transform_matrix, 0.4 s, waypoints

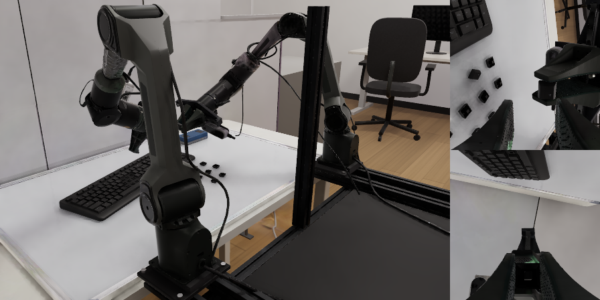R 320 -8 161, 4 91 -40, -98 -5 -20, 16. L 319 63 179, 20 -87 -44, -12 -47 88, 27. Camera -427 667 480, 61 -70 -36, -75 -66 0
right matrix: 0.199 -0.979 0.038 0.320 -0.402 -0.047 0.914 -0.008 -0.894 -0.197 -0.403 0.161; gripper: 0.016
left matrix: 0.972 -0.121 0.200 0.319 0.122 -0.469 -0.875 0.063 0.199 0.875 -0.441 0.179; gripper: 0.027

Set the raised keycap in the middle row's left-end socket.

right matrix: 0.167 -0.986 0.000 0.320 -0.364 -0.062 0.929 -0.001 -0.916 -0.155 -0.369 0.160; gripper: 0.009
left matrix: 0.976 -0.118 0.183 0.314 0.114 -0.439 -0.891 0.054 0.185 0.891 -0.415 0.179
